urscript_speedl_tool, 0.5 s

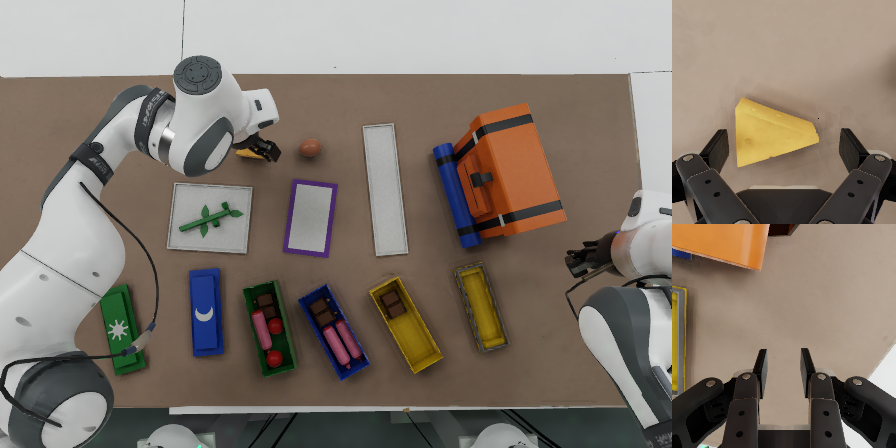R 463 705 35, 12 99 7, 87 -14 48, 32. L -203 841 281, 1 100 0, 90 -1 -44, 87. Camera 870, -1 99 12, 100 1 0

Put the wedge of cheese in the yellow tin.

speedl(in_tool([0.000, -0.001, 0.000, 0.00, 0.00, 0.00]), a=5) # right
rq_move(162) # right
speedl(in_tool([0.000, 0.000, 0.001, 0.00, 0.00, 0.00]), a=5) # left
rq_move(0) # left
